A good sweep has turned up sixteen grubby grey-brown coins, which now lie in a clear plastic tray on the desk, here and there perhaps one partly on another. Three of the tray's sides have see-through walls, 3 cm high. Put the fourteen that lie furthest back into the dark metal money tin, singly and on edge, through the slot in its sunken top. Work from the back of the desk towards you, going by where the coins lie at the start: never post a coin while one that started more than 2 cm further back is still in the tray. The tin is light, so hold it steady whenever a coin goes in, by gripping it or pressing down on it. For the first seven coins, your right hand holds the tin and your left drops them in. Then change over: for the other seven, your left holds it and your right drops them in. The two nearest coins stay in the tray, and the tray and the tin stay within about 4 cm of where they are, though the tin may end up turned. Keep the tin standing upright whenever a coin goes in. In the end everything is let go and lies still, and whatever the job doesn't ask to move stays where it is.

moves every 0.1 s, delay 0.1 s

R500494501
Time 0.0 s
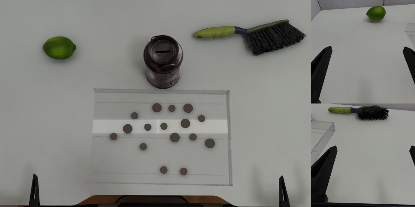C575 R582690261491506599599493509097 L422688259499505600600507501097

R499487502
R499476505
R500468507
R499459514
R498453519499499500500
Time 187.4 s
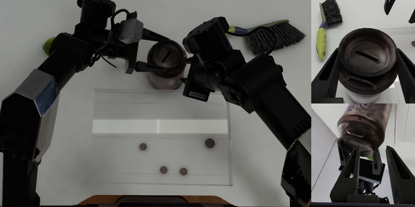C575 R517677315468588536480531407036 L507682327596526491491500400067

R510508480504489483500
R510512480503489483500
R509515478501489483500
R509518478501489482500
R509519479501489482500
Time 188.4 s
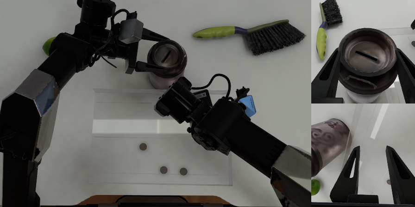C575 R527693296510591540536534413036 L507682327596526491491500400067

R508519482501487483500
R507519484501487483500
R507518484501488483500
R506518485501488483500
R506519487501487483500
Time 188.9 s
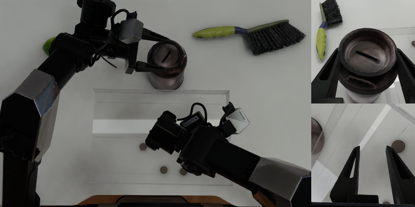C575 R532701289527584547561522424036 L507682327596526491491500400067

R506520488501487483500
R506518489501488484500
R503512492500492489500
R502510494500494492500
R502510496500494492500
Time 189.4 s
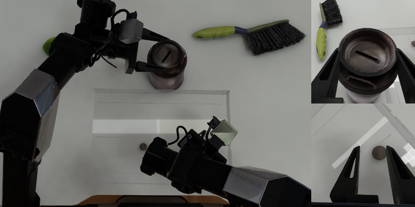C575 R534708284536576554576509435036 L507682327596526491491500400067

R503511496500494492500
R502510497500495494500
R501506498500496496500
R501506499500497497500
R500507499501498497500
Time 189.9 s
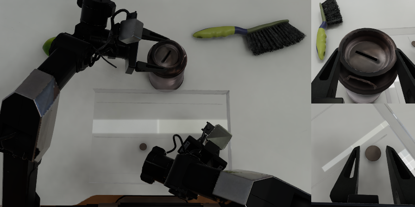C575 R535712283539572557581502442036 L507682327596526491491500400067

R500509499500498497500
R500507499
R500503500
hold
hold
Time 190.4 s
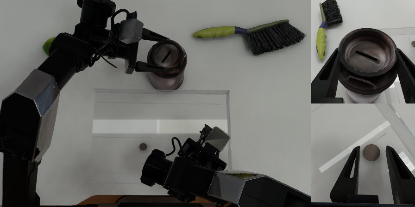C575 R535714282540571558582500443036 L507682327596526491491500400067

hold
R499504500
R499507501
R500509500
R501507500
R501506500
R501507500
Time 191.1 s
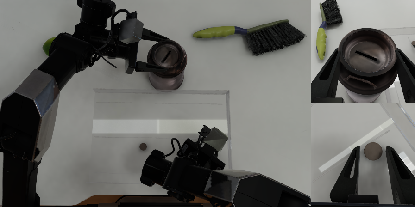C575 R535717283540571558582500443036 L507682327596526491491500400067

R501506500
R501503500
hold
hold
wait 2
R500501500500500500479
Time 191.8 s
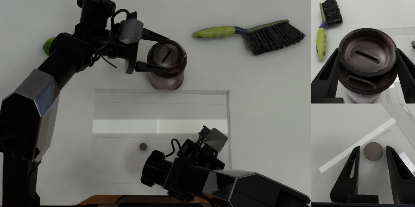C575 R535718283540571558582500443036 L507682327596526491491500400067

R500501500500500500479
R500501500500500500488
R500501500500500500492
R500501500500500500492
R500501500500500500492
R499495501500501501490
R499490501
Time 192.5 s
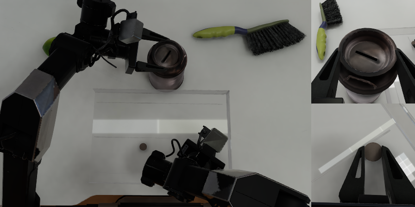C575 R535718283540570559583500444023 L507682327596526491491500400067

R497481504498505507490
R496473508498509512490
R494470513500512516490
R494472513499512517490
R495475513499512517490
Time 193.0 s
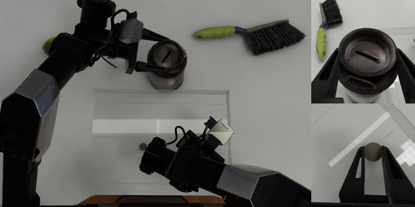C575 R532710285534580549573510433023 L507682327596526491491500400067

R496475514500513517490
R495476515499512517490
R495476515499512517490
R495475516500513517490
R495475516500513517490
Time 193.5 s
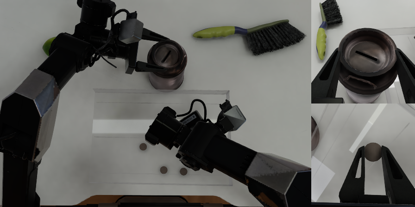C575 R529701291518590539553525419023 L507682327596526491491500400067

R495475517499512517490
R495475518499512517490
R495474519499513516490
R495474518499512516490
R494475518499512516490
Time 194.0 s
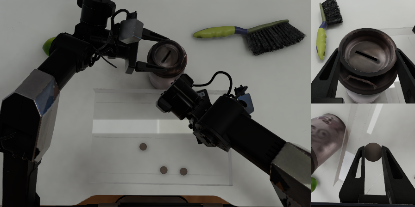C575 R524691299498594533527532409023 L507682327596526491491500400067

R495476518498512517490
R495477519498511517490
R496478519498511516490
R496479518498512516490
R496481518498513516490
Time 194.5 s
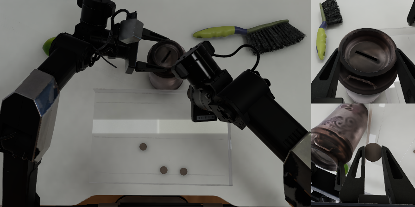C575 R520683307478593530503531405023 L507682327596526491491500400067

R496483518498513515490
R495484519498512515490
R494486519498512515490
R494488519497513515490
R494489519496513514490
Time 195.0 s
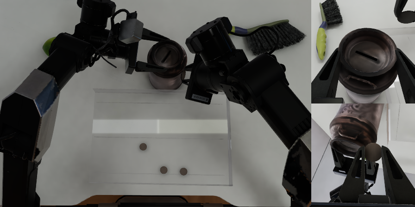C575 R515676316458586530473520406023 L507682327596526491491500400067

R494490520496513514490
R493494521496512514490
R493497519495511512490
R496498514496508508490
R497502510498504504490
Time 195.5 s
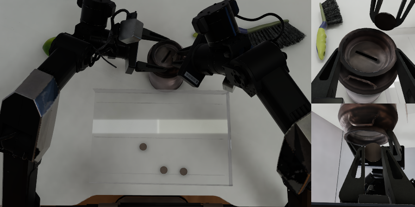C575 R510675325447579531453503412023 L507682327596526491491500400067

R497503506499503502490
R497504505
R497504503
R498503502499502500490
R498503501
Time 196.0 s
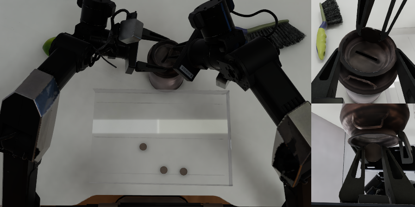C575 R508678328446578531451500413023 L507682327596526491491500400067

R498503500
R498503500
hold
R501498499
R501496499
